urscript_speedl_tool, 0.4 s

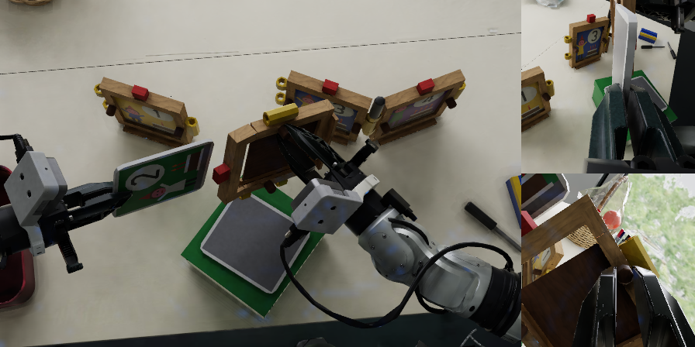R 31 709 247, -69 -1 73, 56 -64 53, 12. L -148 710 185, 86 32 40, 47 -18 -86, 4. Camera 946, 0 96 28, 100 0 0

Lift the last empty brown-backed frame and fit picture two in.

speedl(in_tool([0.002, -0.005, 0.005, -0.02, 0.02, -0.02]), a=5) # right
rq_move(255) # right
speedl(in_tool([0.001, 0.002, 0.002, -0.01, 0.00, 0.00]), a=5) # left
rq_move(255) # left
